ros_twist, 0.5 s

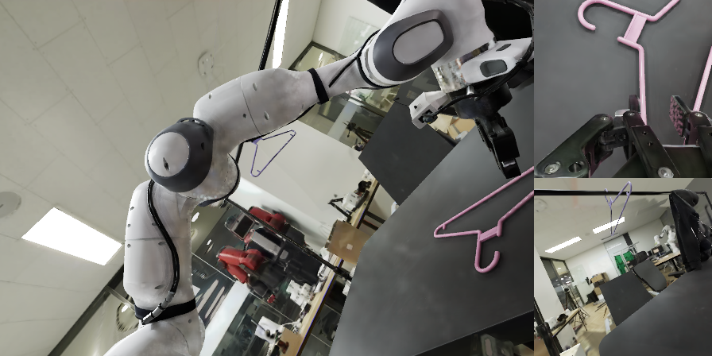R 492 -331 65, -12 58 -81, 98 21 1, 35. Camera -53 -562 327, 68 71 19, 48 -23 -85

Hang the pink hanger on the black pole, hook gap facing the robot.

twist: {linear: {x: 0.000, y: -0.001, z: 0.001}, angular: {x: 0.00, y: 0.00, z: 0.00}}
gripper: {position: 0.034}
